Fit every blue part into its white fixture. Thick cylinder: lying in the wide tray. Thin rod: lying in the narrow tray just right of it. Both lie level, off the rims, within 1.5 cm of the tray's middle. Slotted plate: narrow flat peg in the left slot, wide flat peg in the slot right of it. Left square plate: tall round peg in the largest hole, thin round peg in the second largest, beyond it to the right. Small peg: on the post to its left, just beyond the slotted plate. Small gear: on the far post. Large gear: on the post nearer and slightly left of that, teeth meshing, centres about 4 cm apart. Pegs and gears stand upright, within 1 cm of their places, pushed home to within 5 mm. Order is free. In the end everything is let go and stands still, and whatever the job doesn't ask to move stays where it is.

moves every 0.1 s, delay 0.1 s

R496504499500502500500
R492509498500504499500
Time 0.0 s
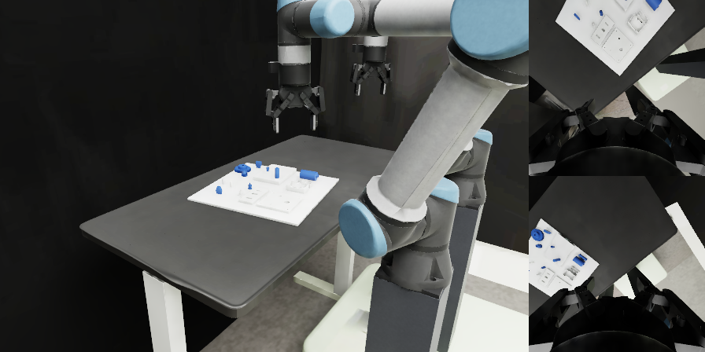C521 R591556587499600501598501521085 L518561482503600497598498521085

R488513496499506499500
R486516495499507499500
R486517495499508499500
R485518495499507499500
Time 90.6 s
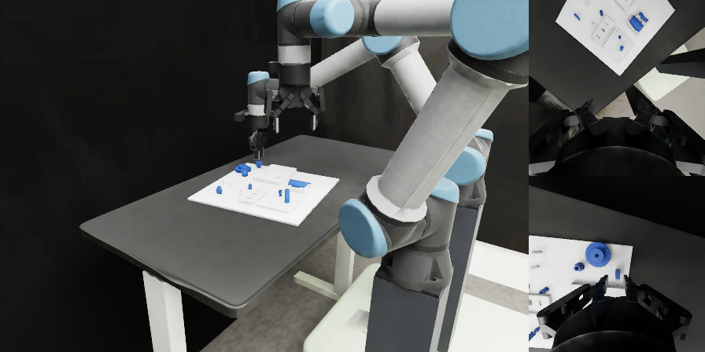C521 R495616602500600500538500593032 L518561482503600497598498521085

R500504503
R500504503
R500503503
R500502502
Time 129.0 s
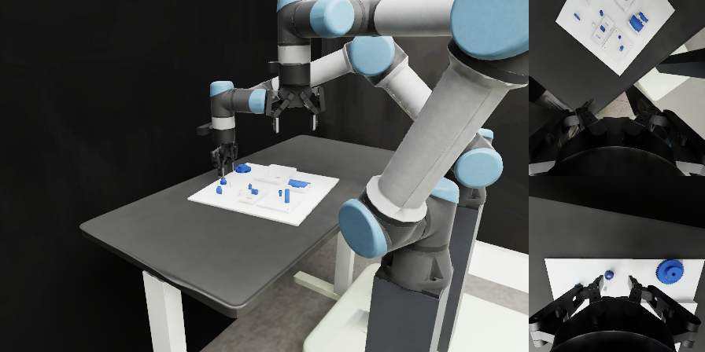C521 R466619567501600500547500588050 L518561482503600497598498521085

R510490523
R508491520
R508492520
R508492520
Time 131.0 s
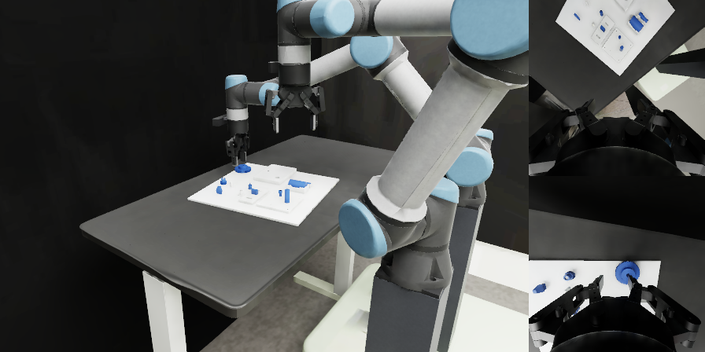C521 R477617590501600499547500588050 L518561482503600497598498521085

R503497509
R502498508
R502498508
R502498508
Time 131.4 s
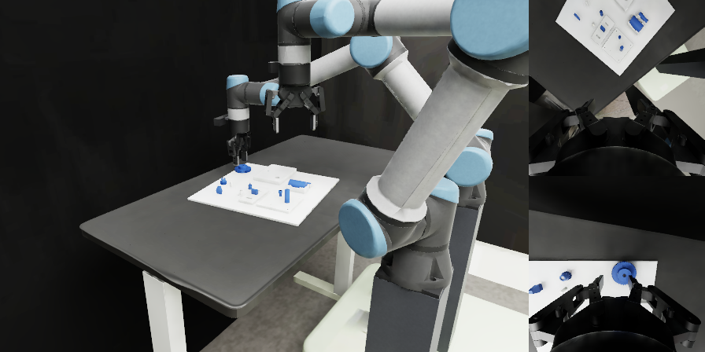C521 R478618592501600499547500588050 L518561482503600497598498521085

R502498507
R502498507
R502499506
R501498506
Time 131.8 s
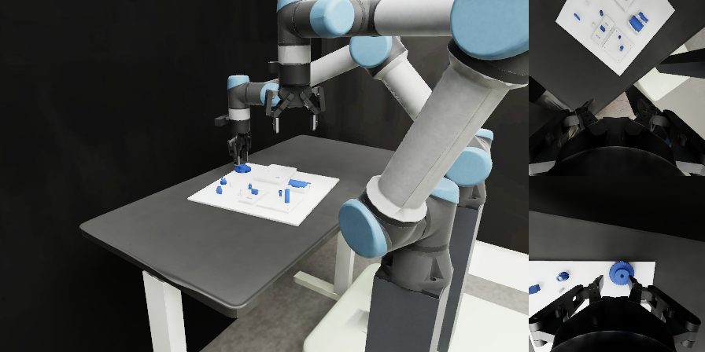C521 R478618593501600499547500588050 L518561482503600497598498521085

R501498506
R501498505
R501499505
R501499505
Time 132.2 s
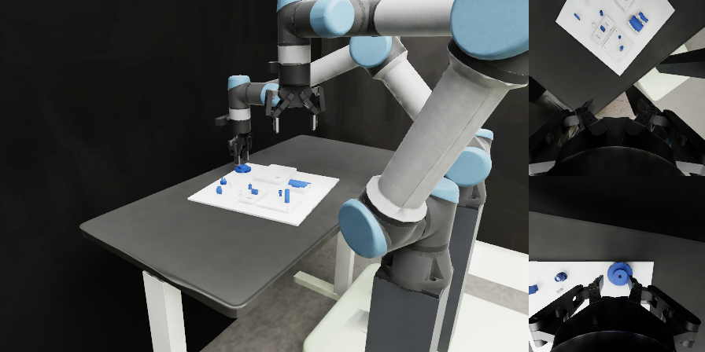C521 R478618594501600499547500588050 L518561482503600497598498521085

R501499505
R501500505
R502500505
R502500505
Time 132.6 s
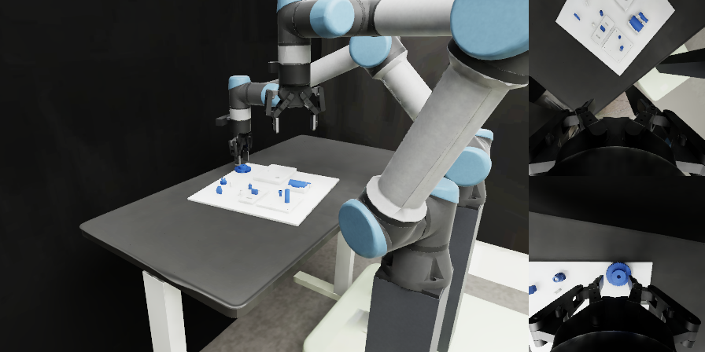C521 R479619595501600500547500588050 L518561482503600497598498521085

R502500505
R501500504
R501499503
R500499502
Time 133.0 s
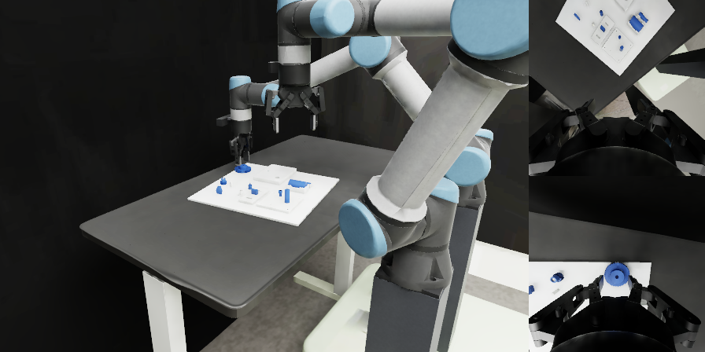C521 R479619596501600500547500588050 L518561482503600497598498521085

R500498501
R500498501
R500498501
hold
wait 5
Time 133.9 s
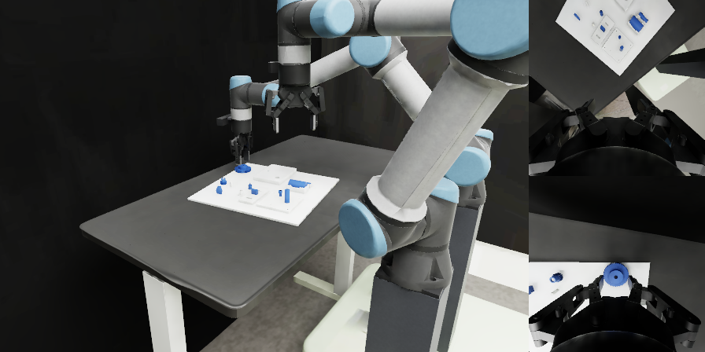C521 R479619596500600500547500588050 L518561482503600497598498521085

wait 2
R500502500
R500504500
R500505500
R500506500
R500507500
R501508500
R501509500
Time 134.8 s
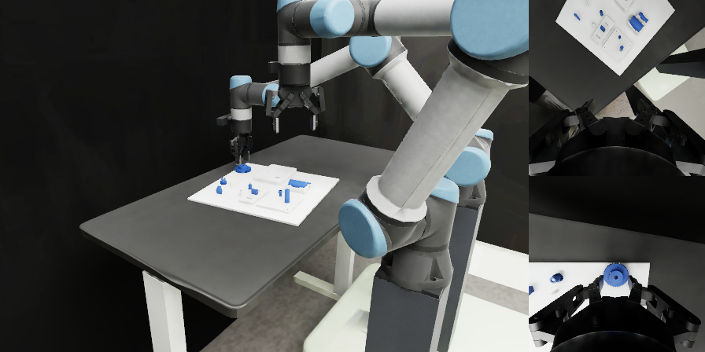C521 R479619597500600500547500588050 L518561482503600497598498521085

R501509500
R501509500
R501509500
R501509500
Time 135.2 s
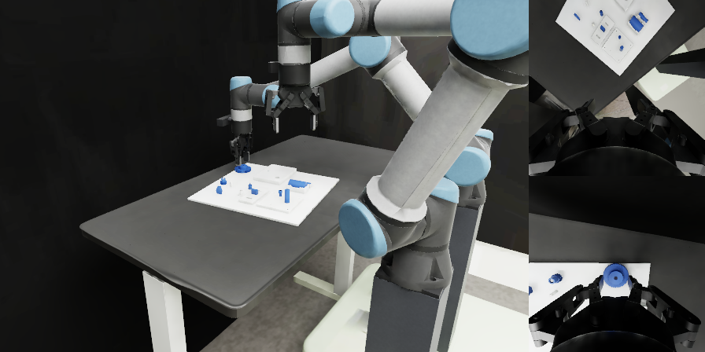C521 R479619597500600500547500588050 L518561482503600497598498521085

R501509499
R501509499
R501510499
R501510499
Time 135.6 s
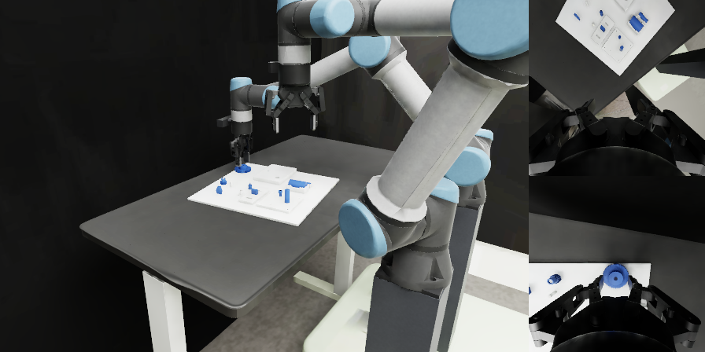C521 R479620597500600500547500588050 L518561482503600497598498521085

R501510499
R501509499
R501508500
R501507500
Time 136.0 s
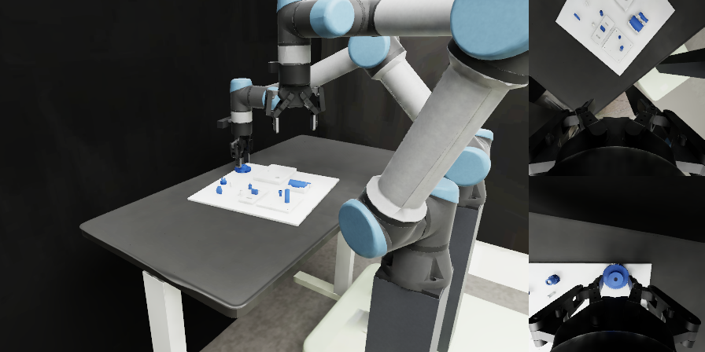C521 R479621597500600500547500588050 L518561482503600497598498521085

R501506500
R501505500
R500504500
R500502500
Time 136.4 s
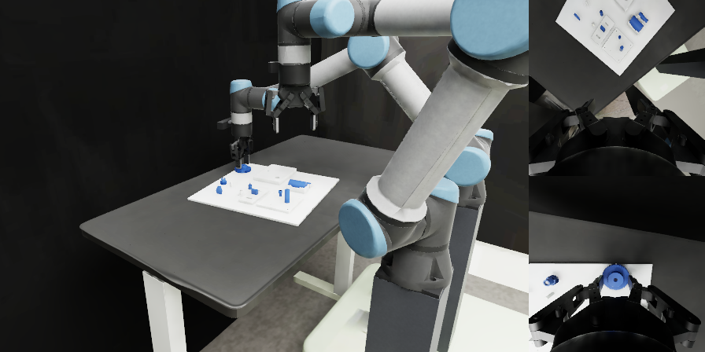C521 R479622597500600500547500588050 L518561482503600497598498521085

hold
hold
hold
hold
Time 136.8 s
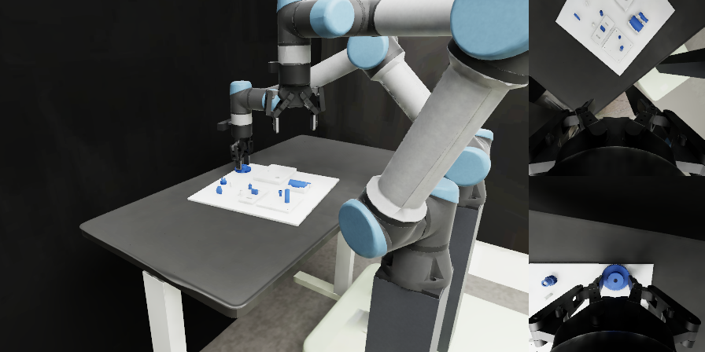C521 R479623597500600500547500588050 L518561482503600497598498521085

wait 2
R500499500500500500460
R500499500500500500460
R500499500500500500460
hold
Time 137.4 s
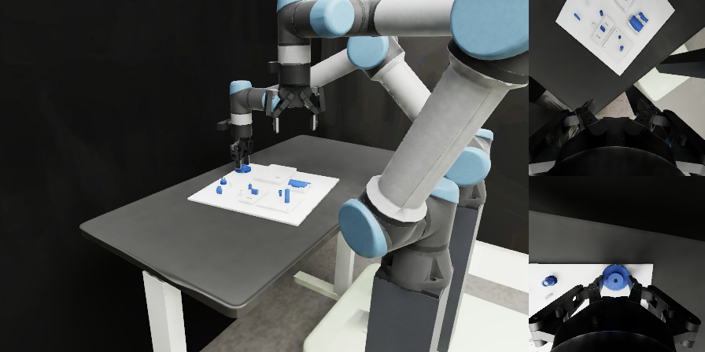C521 R479623597500600500547500588045 L518561482503600497598498521085

R500499500500500500461
R500499500500500500469
R500499500500500500469
R500499500500500500469
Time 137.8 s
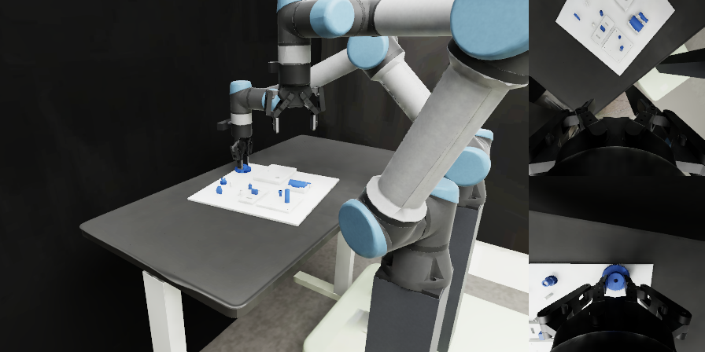C521 R479623597501600500547500588031 L518561482503600497598498521085

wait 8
R499495496
R499491493
R498486489
R497483487
R497486488
R497488485
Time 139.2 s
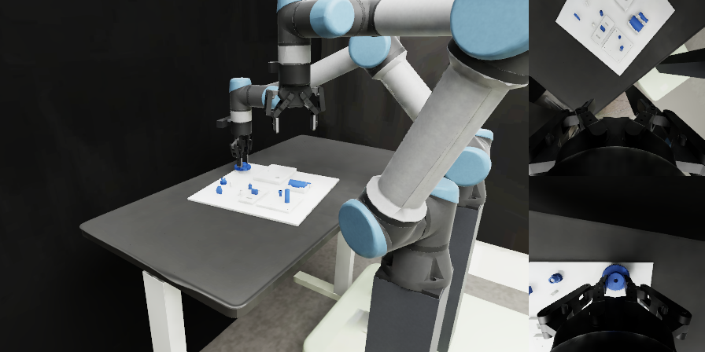C521 R479620595501600500547500588031 L518561482503600497598498521085

R496491482
R496493479
R495493476
R495494475
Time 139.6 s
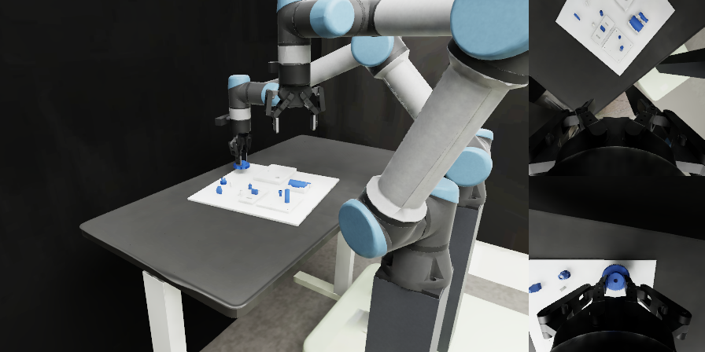C521 R478617591500600500547500588031 L518561482503600497598498521085

R495494474
R496495474
R497496479
R497497479
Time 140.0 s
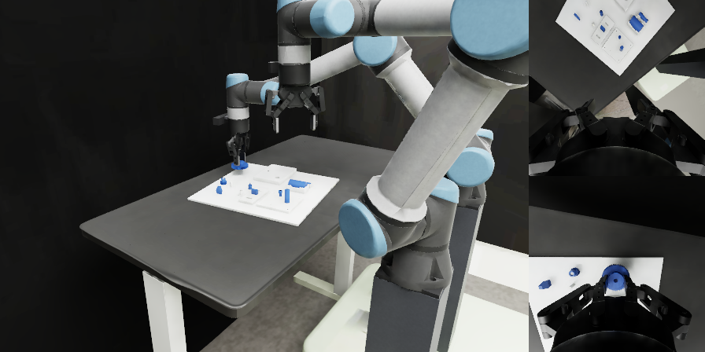C521 R477616586500600500547500588031 L518561482503600497598498521085

R497498478
R497499476
R496500475
R496500474
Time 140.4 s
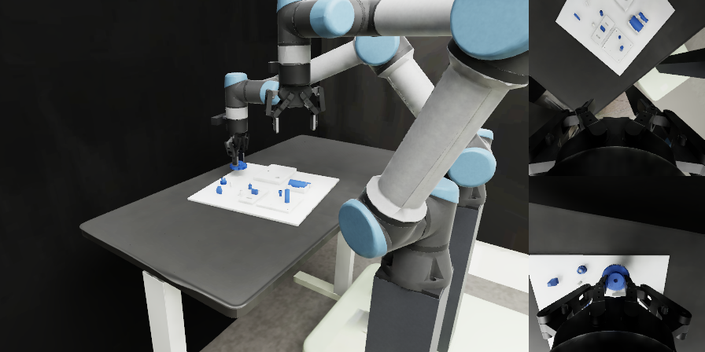C521 R476614581500600500547500588031 L518561482503600497598498521085

R496500473
R496500473
R497500477
R497501477
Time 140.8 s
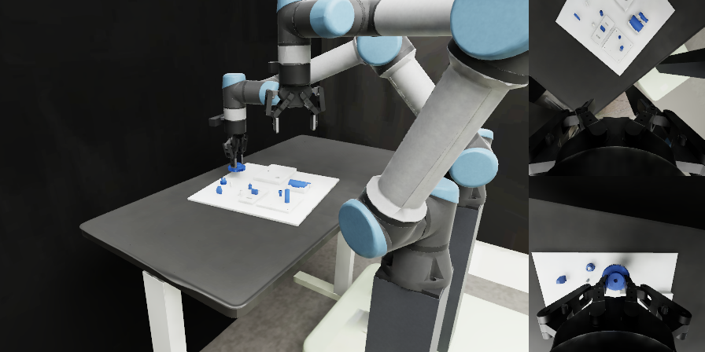C521 R475614576500600500547500588031 L518561482503600497598498521085

R497501476
R497502476
R497502475
R497502476
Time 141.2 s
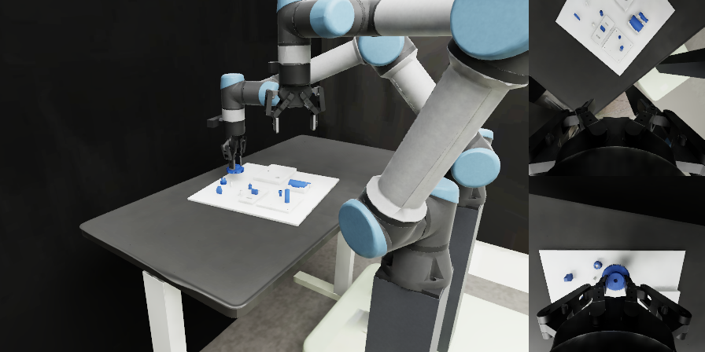C521 R474614570500600500547500588031 L518561482503600497598498521085

R497503478
R497503479
R497503481
R497503483
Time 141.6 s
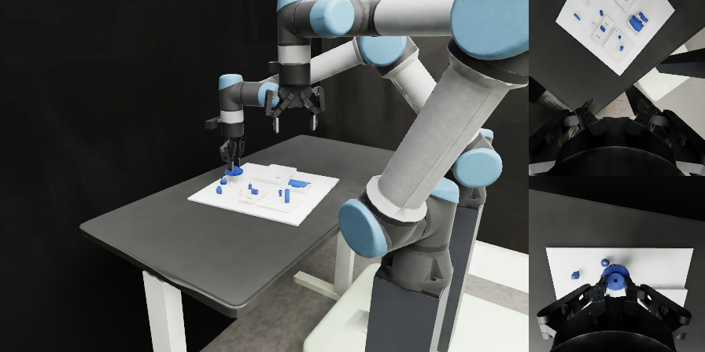C521 R473614566500600500547500588031 L518561482503600497598498521085

R498503486
R498504487
R499506488
R499507489
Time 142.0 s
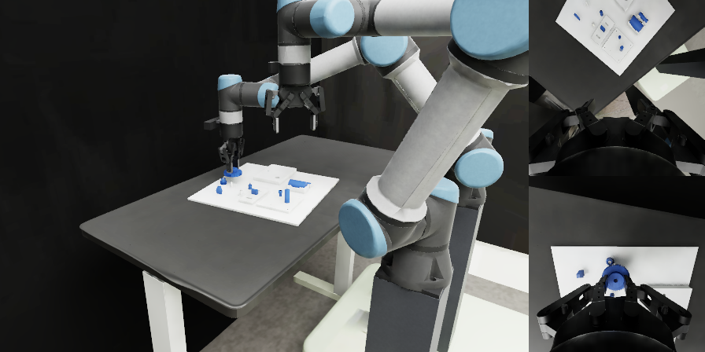C521 R472614562500600500547500588031 L518561482503600497598498521085

R499507489
R499508490
R499509491
R499509491
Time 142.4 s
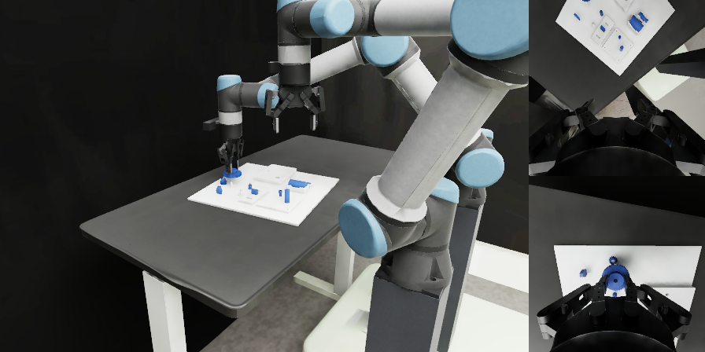C521 R472614561500600500547500588031 L518561482503600497598498521085

R499509492
R500509492
R500508493
R500508493
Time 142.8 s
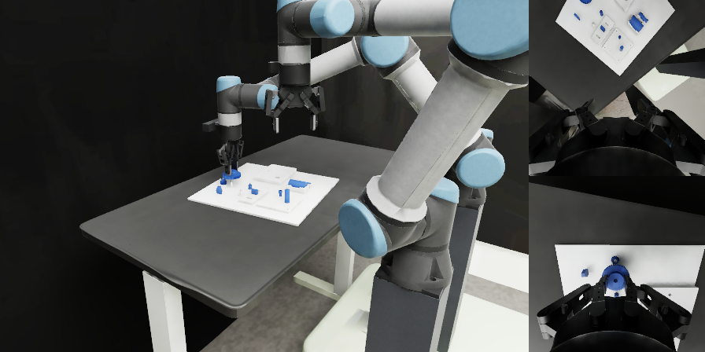C521 R472615559500600500547500588031 L518561482503600497598498521085

R500508493
R500509493
R500509493
R500509494
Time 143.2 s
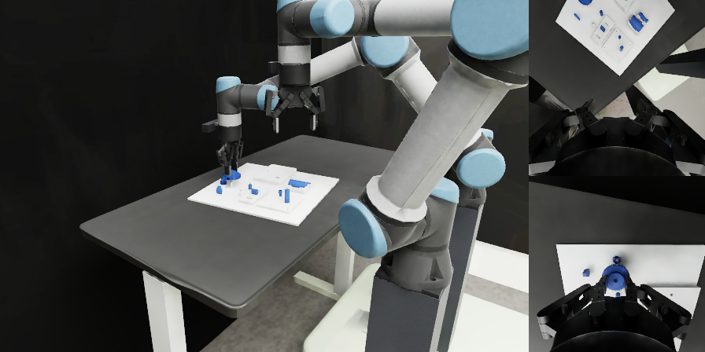C521 R472615558500600500547500588031 L518561482503600497598498521085

R500509494
R500509494
R500508494
R500508494
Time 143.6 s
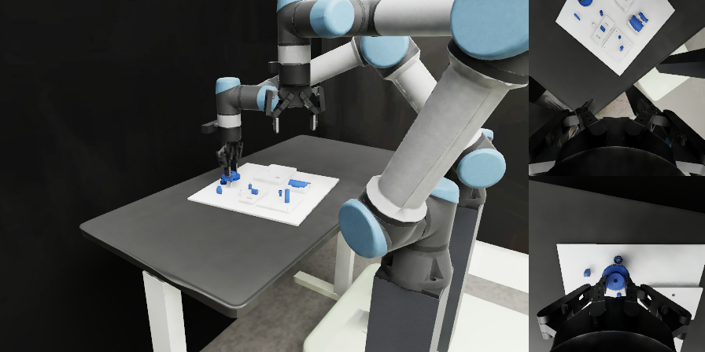C521 R471616558500600500547500588031 L518561482503600497598498521085

R500508494
R500507495
R501506496
R501505498
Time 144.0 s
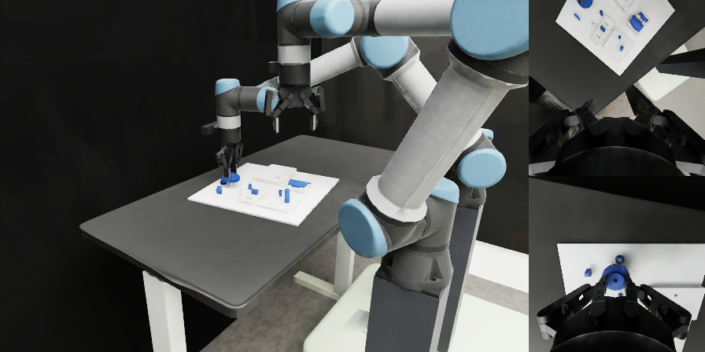C521 R471617557500600500547500588031 L518561482503600497598498521085

R501503499
hold
hold
hold
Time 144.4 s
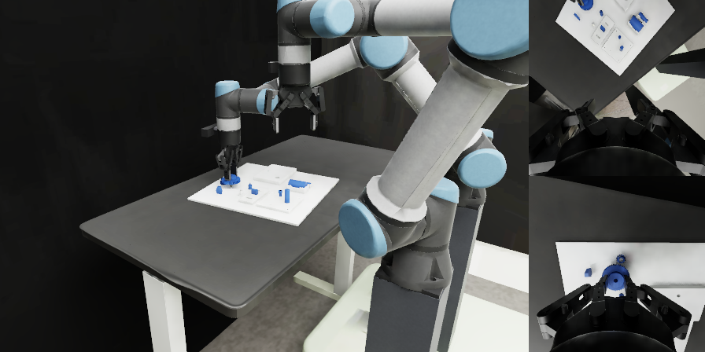C521 R471618556501600500547500588031 L518561482503600497598498521085

hold
R500498501
R500498501
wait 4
R500499501
R501500501
hold
R501501500
R500502500
R500503500
R500504500
R500504500
R499504500
R499505500
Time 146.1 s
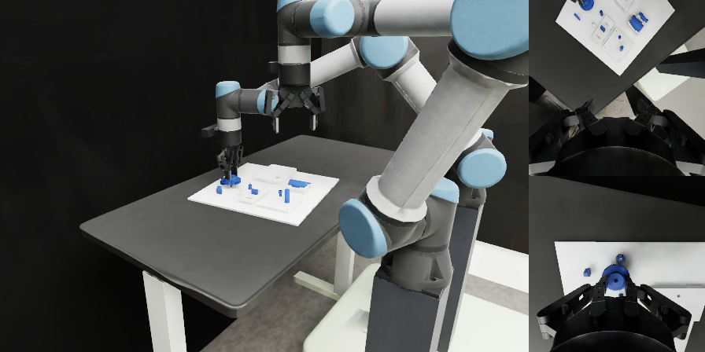C521 R472618556501600500547500588031 L518561482503600497598498521085

R499505500
R499506500
R499506500
R499505500
R500505500
R500504500
R500504500
R500503500
R500502500
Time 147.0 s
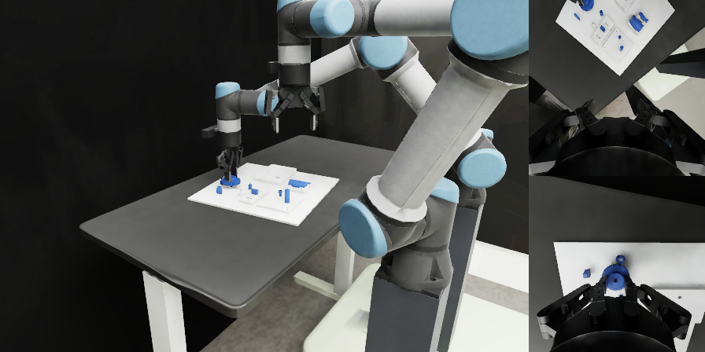C521 R471619556500600500547500588031 L518561482503600497598498521085

hold
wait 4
R500501500500499500490
R500502500500498500490
R500503500
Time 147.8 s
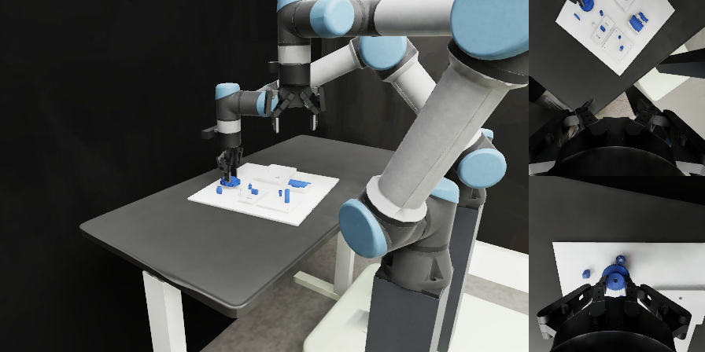C521 R471620556500600500547500589031 L518561482503600497598498521085

R500504500500497500490
R500504500500497500490
R500505500500497500490
R500504500500497500490
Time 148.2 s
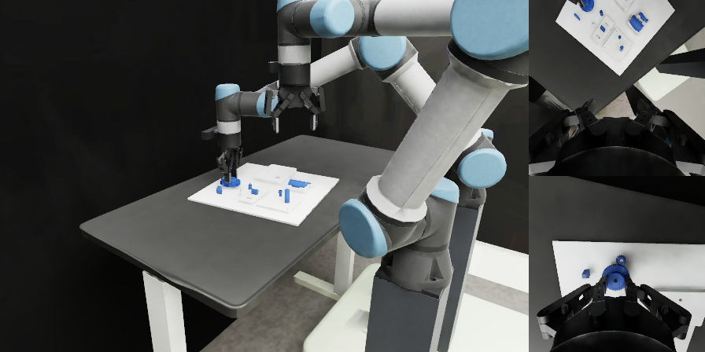C521 R471620556501600500545500589031 L518561482503600497598498521085

R500505500500497500490
R500505500500497500490
R500505500500497500490
R500504500
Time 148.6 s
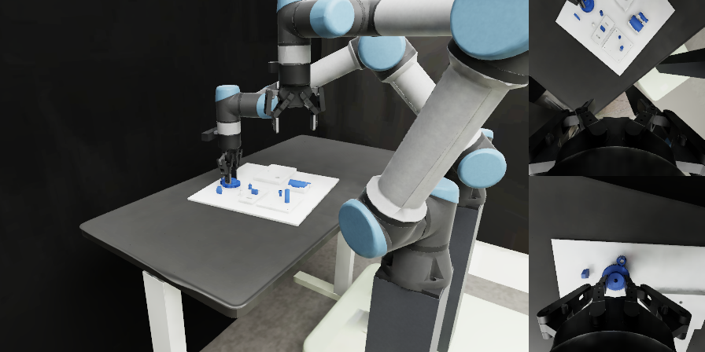C521 R471621556501600500542500591031 L518561482503600497598498521085

R500504500500497500490
R500504500
R500505500500497500490
R500505500
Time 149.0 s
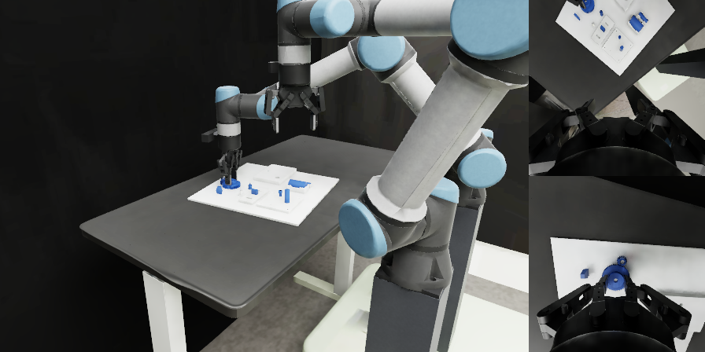C521 R471622556501600500540500592031 L518561482503600497598498521085

R500504500
R500503500
hold
hold
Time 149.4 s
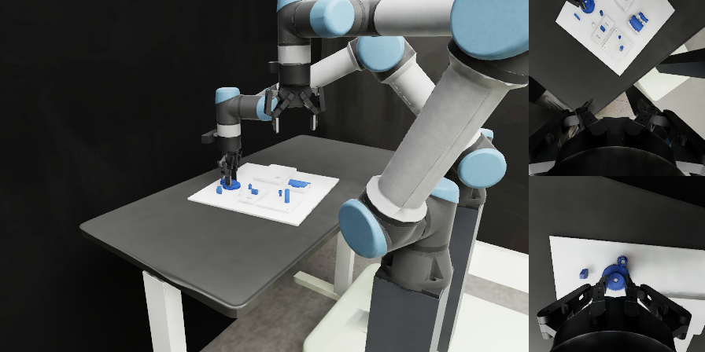C521 R471623556501600500539500592031 L518561482503600497598498521085

hold
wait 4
R501500500500500500514
R501500500500500500509
R501500500500500500509
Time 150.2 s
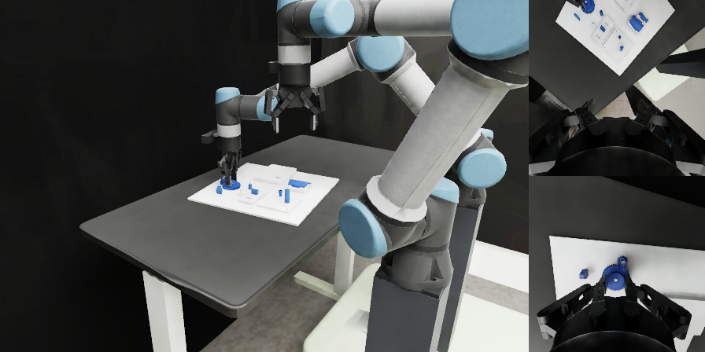C521 R471623556500600500539500592031 L518561482503600497598498521085

R501500500500500500509
R501500500500500500508
hold
hold
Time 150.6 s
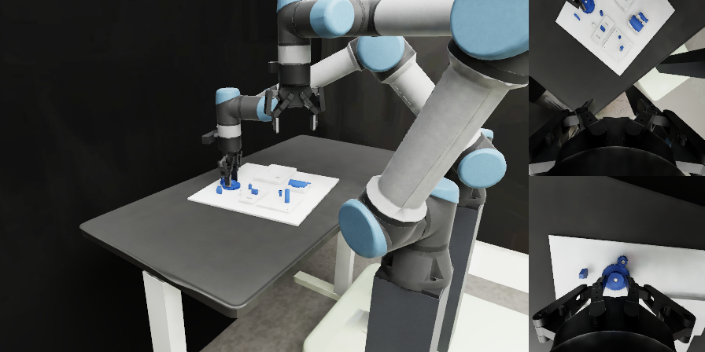C521 R472623556501600500539500592040 L518561482503600497598498521085

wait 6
R502493499
R505488498500501500500
R508484497
R509484497500502500500
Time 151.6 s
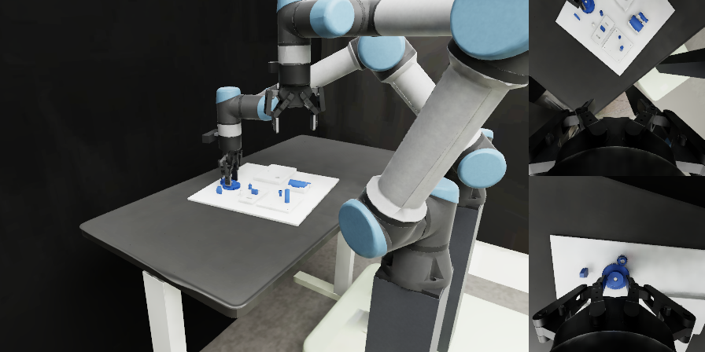C521 R472622556500600500539500592040 L518561482503600497598498521085

R513487496
R516490495500503500500
R518493495
R518495495
